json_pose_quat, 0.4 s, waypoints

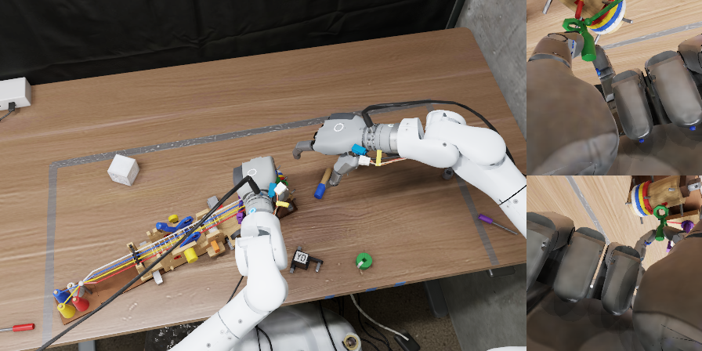R 527 -132 195, 7 12 -99, -83 -54 -12, 77, tips -73 -118 233, -71 -211 234, -30 -145 134, -9 -147 131, 10 -153 122. L 542 -53 134, 20 -28 -94, 92 38 8, 9, tips -56 158 220, -56 177 222, -30 153 127, -9 155 123, 10 161 115. Camera 47 80 1131, 46 -9 -88, -19 -98 0
{"right": {"position": [0.527, -0.132, 0.195], "rotation": [0.068, -0.877, 0.475, -0.003], "gripper": 0.077, "thumb": [-0.073, -0.118, 0.233], "index": [-0.071, -0.211, 0.234], "middle": [-0.030, -0.145, 0.134], "ring": [-0.009, -0.147, 0.131], "little": [0.010, -0.153, 0.122]}, "left": {"position": [0.542, -0.053, 0.134], "rotation": [0.164, 0.552, 0.815, -0.061], "gripper": 0.009, "thumb": [-0.056, 0.158, 0.220], "index": [-0.056, 0.177, 0.222], "middle": [-0.030, 0.153, 0.127], "ring": [-0.009, 0.155, 0.123], "little": [0.010, 0.161, 0.115]}}

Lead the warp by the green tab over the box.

{"right": {"rotation": [0.065, -0.877, 0.476, -0.003], "gripper": 0.080, "thumb": [-0.073, -0.119, 0.234], "index": [-0.071, -0.210, 0.234], "ring": [-0.009, -0.147, 0.130]}, "left": {"position": [0.543, -0.053, 0.133], "rotation": [0.161, 0.552, 0.816, -0.057], "gripper": 0.000}}
